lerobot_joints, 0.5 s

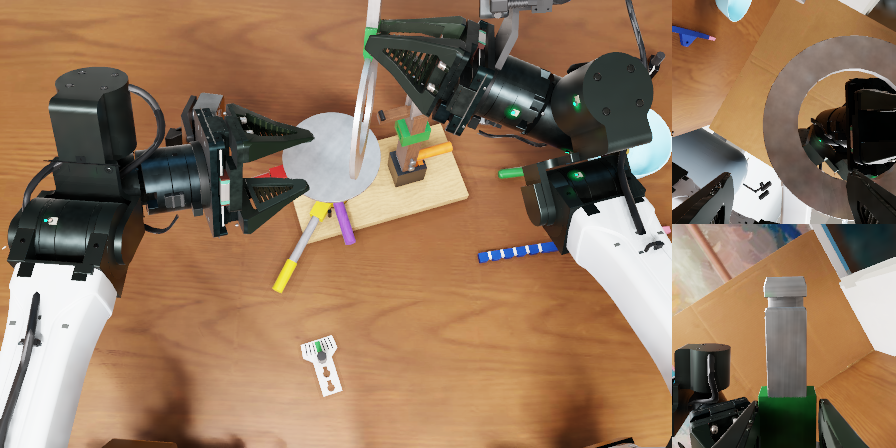R joints 17 89 64 45 -55 48, 373 -1 412, 30 93 19, 84 -17 -52, 24. L joints -5 73 63 -27 66 -86, 298 75 329, 27 -93 -25, 50 -8 86, 53. Camera 35 35 898, 33 1 -94, 1 -100 0
{"right_j1.pos": 16.9, "right_j2.pos": 89.1, "right_j3.pos": 64.1, "right_j4.pos": 44.6, "right_j5.pos": -54.9, "right_j6.pos": 48.1, "right_grip.pos": 26, "left_j1.pos": -4.8, "left_j2.pos": 72.8, "left_j3.pos": 63.4, "left_j4.pos": -27.1, "left_j5.pos": 66.0, "left_j6.pos": -85.8, "left_grip.pos": 57}

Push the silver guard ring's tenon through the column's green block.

{"right_j1.pos": 16.2, "right_j2.pos": 88.8, "right_j3.pos": 64.8, "right_j4.pos": 45.9, "right_j5.pos": -56.0, "right_j6.pos": 49.4, "right_grip.pos": 0, "left_j1.pos": -4.8, "left_j2.pos": 72.9, "left_j3.pos": 63.5, "left_j4.pos": -27.1, "left_j5.pos": 66.0, "left_j6.pos": -85.8, "left_grip.pos": 57}
